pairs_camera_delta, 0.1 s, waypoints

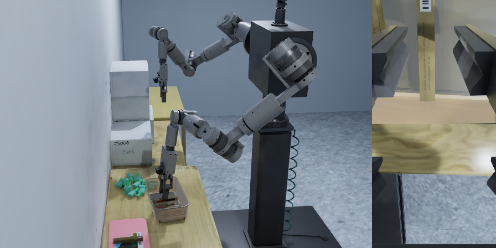R -122 -131 2345, -1 94 35, -13 -35 93, 74. L -96 297 1894, -14 94 30, -32 -33 89, 34. Camera 972, 0 -94 -34

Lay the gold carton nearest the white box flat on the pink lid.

R: position x=+0 y=+0 z=+0 rotation rx=+0.0 ry=+0.0 rz=+0.0 | L: position x=+2 y=-1 z=-3 rotation rx=-0.4 ry=+0.1 rz=+0.0 grip=+1
